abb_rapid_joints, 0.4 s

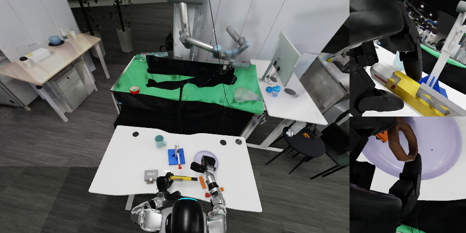R joints -36 -24 27 32 -45 26 6, 397 -155 73, 10 18 -98, 99 5 11, 42, tips -11 58 132, -10 111 130, -48 45 62. L joints -12 32 -63 4 10 21 73, 286 69 80, 64 -41 -65, -72 -3 -70, 27, tips 5 -71 131, 6 -103 130, -40 -46 63. Camera -86 56 1163, 66 2 -75, 5 -100 2
T_ROB_R: MoveAbsJ [-35.9,-23.9,26.6,31.6,-45.1,26.5,6.1], vmax, fine, tool0;
T_ROB_R: g_MoveTo 42.2;
T_ROB_R: Set_thumb [-10.7,58.4,132.3];
T_ROB_R: Set_index [-10.0,110.7,130.3];
T_ROB_R: Set_middle [-47.7,45.5,62.4];
T_ROB_L: MoveAbsJ [-12.3,31.9,-63.1,4.4,9.9,21.2,73.3], vmax, fine, tool0;
T_ROB_L: g_MoveTo 27.2;
T_ROB_L: Set_thumb [5.3,-71.1,130.9];
T_ROB_L: Set_index [6.1,-102.9,130.1];
T_ROB_L: Set_middle [-40.1,-46.3,63.0];

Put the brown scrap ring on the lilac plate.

T_ROB_R: MoveAbsJ [-37.9,-20.9,26.0,44.1,-44.4,19.2,-4.9], vmax, fine, tool0;
T_ROB_R: g_MoveTo 0.0;
T_ROB_R: Set_index [-10.0,110.8,130.3];
T_ROB_L: g_MoveTo 0.2;
T_ROB_L: Set_index [5.9,-103.7,130.4];
